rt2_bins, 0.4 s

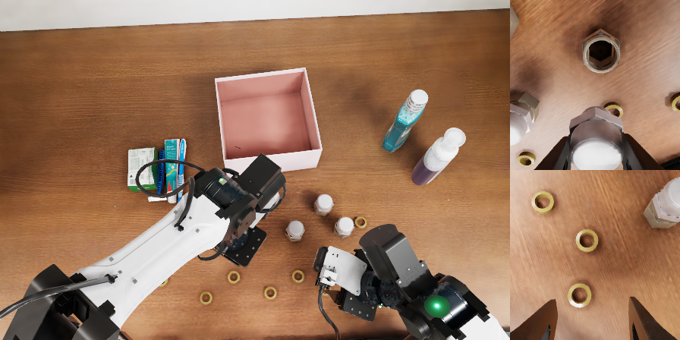R 134 -111 68, 22 46 -86, 93 -36 5, 45. L 197 67 92, -2 2 -100, -58 -82 -1, 31. Camera 18 17 894, 37 0 -93, -4 -100 -2

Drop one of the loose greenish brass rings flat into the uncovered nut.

0 128 129 119 126 123 169 139 129 127 129 126 128 128 205
